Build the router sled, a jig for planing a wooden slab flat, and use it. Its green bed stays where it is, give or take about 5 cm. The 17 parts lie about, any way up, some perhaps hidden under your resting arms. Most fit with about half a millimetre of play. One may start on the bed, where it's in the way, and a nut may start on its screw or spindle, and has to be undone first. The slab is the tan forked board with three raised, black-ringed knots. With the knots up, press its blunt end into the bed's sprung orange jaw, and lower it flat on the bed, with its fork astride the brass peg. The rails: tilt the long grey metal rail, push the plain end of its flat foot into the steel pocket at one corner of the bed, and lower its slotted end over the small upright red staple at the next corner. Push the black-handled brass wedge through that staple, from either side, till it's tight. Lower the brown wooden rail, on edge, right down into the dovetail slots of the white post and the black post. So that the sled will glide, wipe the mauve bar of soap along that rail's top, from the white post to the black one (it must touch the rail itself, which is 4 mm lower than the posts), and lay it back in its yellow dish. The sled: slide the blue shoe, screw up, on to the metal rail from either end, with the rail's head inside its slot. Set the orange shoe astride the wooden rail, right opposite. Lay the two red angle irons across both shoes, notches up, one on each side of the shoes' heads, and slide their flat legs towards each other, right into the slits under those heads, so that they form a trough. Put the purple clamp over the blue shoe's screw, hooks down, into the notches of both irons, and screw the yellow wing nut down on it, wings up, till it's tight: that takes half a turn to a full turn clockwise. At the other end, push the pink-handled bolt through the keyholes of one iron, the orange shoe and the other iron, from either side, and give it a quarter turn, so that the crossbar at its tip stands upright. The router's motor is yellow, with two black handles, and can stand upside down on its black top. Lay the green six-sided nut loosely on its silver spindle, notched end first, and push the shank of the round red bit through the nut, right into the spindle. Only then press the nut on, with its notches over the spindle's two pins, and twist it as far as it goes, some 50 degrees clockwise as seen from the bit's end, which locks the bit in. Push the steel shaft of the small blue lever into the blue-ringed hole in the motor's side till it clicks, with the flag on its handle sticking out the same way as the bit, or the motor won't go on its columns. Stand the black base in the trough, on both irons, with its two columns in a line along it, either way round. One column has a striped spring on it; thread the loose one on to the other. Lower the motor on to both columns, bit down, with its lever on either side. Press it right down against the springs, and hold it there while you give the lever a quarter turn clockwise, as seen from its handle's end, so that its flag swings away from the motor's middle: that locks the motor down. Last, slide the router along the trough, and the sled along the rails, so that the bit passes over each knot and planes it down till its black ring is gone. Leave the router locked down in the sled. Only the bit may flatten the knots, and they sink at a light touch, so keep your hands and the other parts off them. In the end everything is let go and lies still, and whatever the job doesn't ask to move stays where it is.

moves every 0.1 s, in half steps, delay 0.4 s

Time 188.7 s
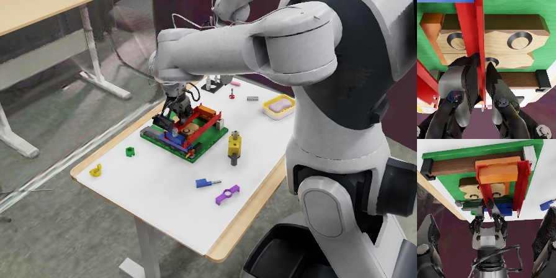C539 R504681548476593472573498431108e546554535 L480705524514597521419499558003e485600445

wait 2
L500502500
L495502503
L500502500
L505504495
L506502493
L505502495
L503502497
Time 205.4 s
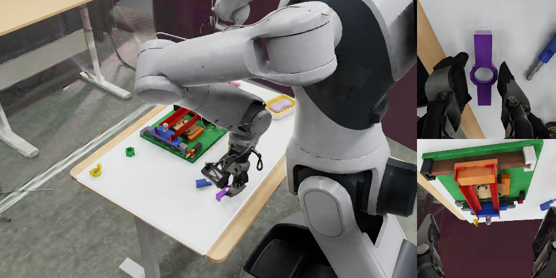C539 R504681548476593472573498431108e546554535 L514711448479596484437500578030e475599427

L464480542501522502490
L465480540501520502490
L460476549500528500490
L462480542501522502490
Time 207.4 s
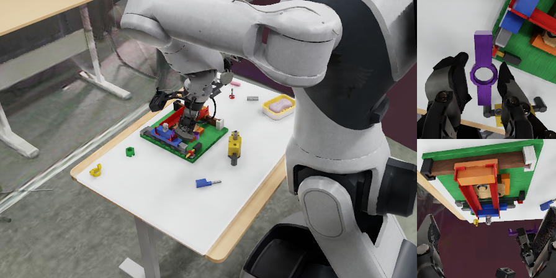C539 R504681548476593472573498431108e546554535 L481690487475597507522499598029e473570435

L464508536499524502490
L463508538499522502490
L470510527499516502490
L478512521499512502490
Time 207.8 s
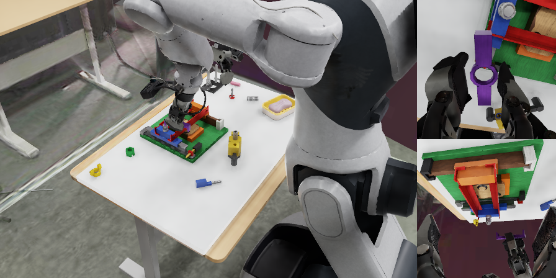C539 R504681548476593472573498431108e546554535 L475687495477597511538499592029e475565439

L483514516500510500490
L488510513500510500490
L489508510498508499490
L491508510498506499490
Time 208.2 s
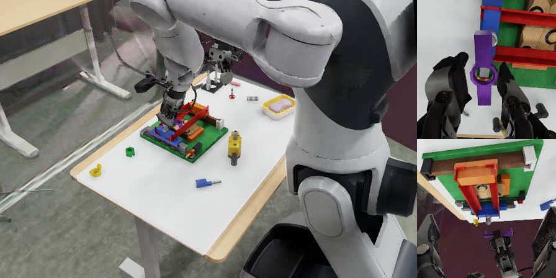C539 R504681548476593472573498431108e546554535 L468689501478596514551499586029e478565443

L489508510500506500490
L491508510500506500490
L492506508500504500490
L495502505
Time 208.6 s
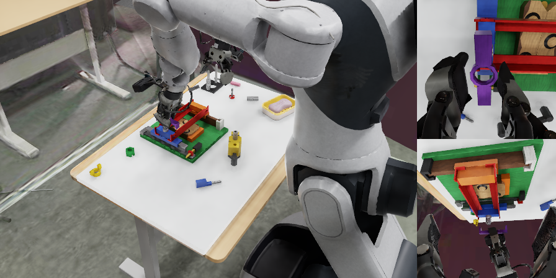C539 R504681548476593472573498431108e546554535 L466691504479597515557499582029e479567445

L498502501
hold
hold
hold
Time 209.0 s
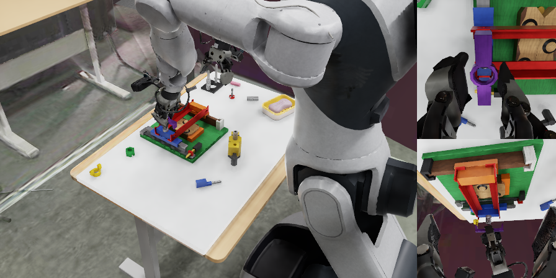C539 R504681548476593472573498431108e546554535 L465692506480597516560499580029e480568447

hold
L500506500
L500512500
L500514500
L500508500
hold
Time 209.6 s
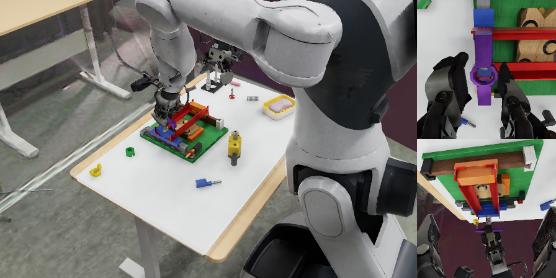C539 R504681548476593472573498431108e546554535 L464692506480597516560499580029e480568447

hold
hold
L498504499
L498508499
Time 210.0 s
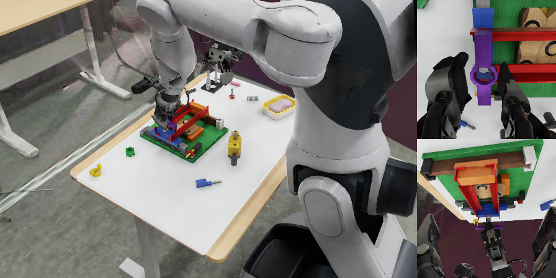C539 R504681548476593472573498431108e546554535 L464694506480597516560499580029e480570447

L500510500
L500508500
L500508500
L498508501
L499510502
L500510500
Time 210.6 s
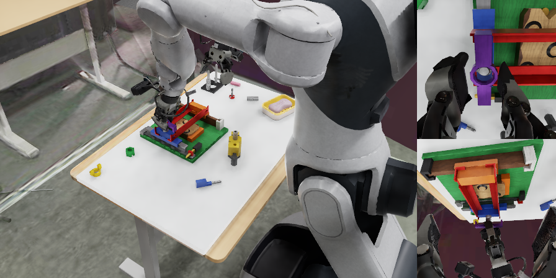C539 R504681548476593472573498431108e546554535 L464696506480597516560499580029e480571447

L501510498
L500508500
L500504500
hold
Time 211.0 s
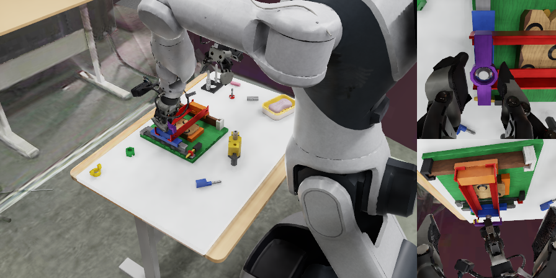C539 R504681548476593472573498431108e546554535 L464697506480597516560499580029e480573448

hold
hold
L500506500
L500512500
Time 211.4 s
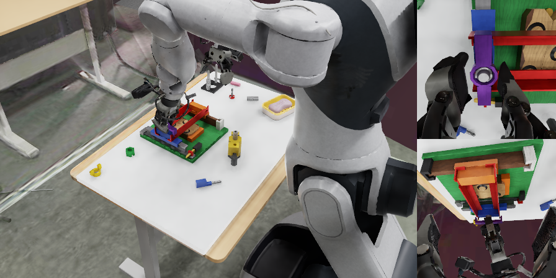C539 R504681548476593472573498431108e546554535 L464698506480597516560499580029e480574448

L500512500
L500512500
L500514500
L500512500
L500510500
L500508500
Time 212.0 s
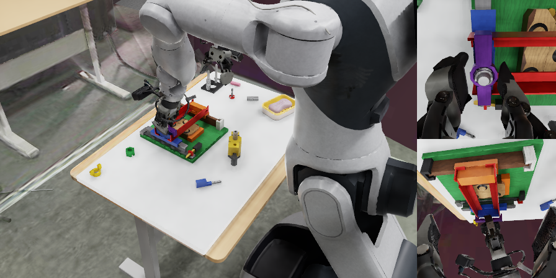C539 R504681548476593472573498431108e546554535 L464700506480597516560499580029e481575448

L500506500
hold
L500500500
hold
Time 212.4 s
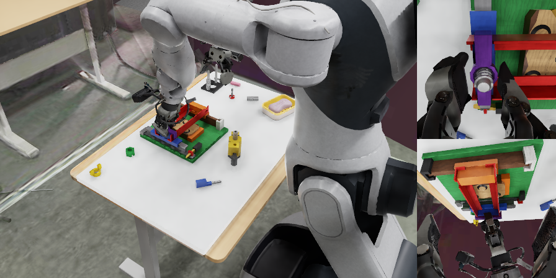C539 R504681548476593472573498431108e546554535 L464702506480597516560499580029e481577449

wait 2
L500500500500500500526
L500500500500500500526
L500500500500500500523
L500500500500500500507
hold
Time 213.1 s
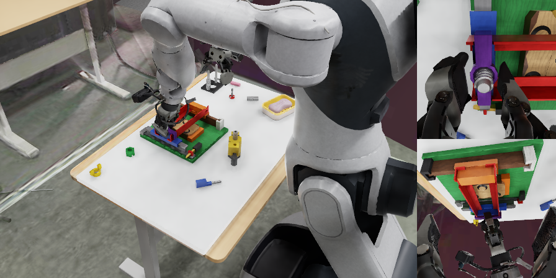C539 R504681548476593472573498431108e546554535 L464703506480597516560499580030e481577449

hold
hold
hold
L507472496
